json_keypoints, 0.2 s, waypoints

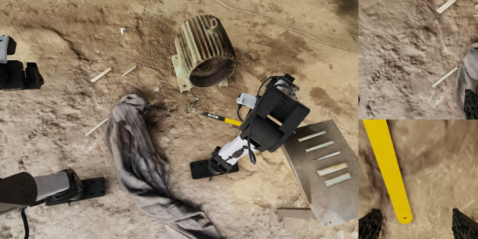R 189 -480 69, 9 -6 -99, 80 -59 11, 65. L 272 307 320, 46 0 -89, -1 -100 -1, 94. Camera -103 -22 778, 40 -16 -90, -18 -98 10
{"right": {"points": [177.7, -473.0, 188.5, 154.9, -454.4, 64.6, 223.1, -505.1, 73.9]}, "left": {"points": [216.9, 306.7, 426.6, 271.7, 250.2, 319.6, 272.8, 364.2, 320.7]}}

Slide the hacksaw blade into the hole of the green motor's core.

{"right": {"points": [174.9, -465.8, 177.9, 140.9, -444.4, 56.8, 215.9, -487.4, 59.1]}, "left": {"points": [216.8, 306.7, 426.7, 271.6, 250.2, 319.8, 272.8, 364.2, 320.9]}}
